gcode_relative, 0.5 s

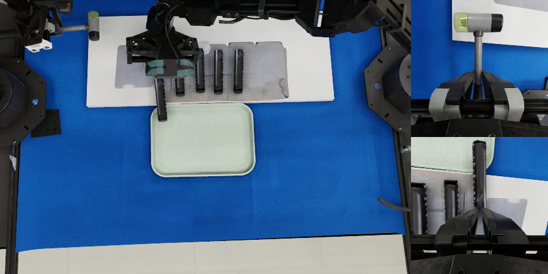R 48 105 41, -37 19 -91, -6 97 23, 2. L 153 327 71, 1 -26 -97, -100 -7 0, 9. Camera -268 10 925, 19 -1 -98, -4 -100 0

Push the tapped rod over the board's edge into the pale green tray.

T1 G91 G1 X-28.9 Y-3.3 Z-0.6 A0.1 B-0.5 C0.1 S1.7
T2 G91 G1 X13.3 Y-43.9 Z2.6 A0.7 B0.7 C2.9 S0.0
